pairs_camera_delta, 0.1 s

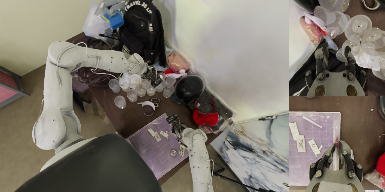R 204 204 949, -28 -11 95, 82 -54 18, 12. L 53 -140 931, 45 12 88, -72 64 28, 49. Camera 997, 0 -33 -95

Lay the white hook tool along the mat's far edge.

R: position x=-1 y=+5 z=+14 rotation rx=-0.2 ry=-0.3 rz=+0.0 grip=-12 | L: position x=-15 y=+14 z=-5 rotation rx=-4.7 ry=+1.8 rz=-10.6 grip=+6
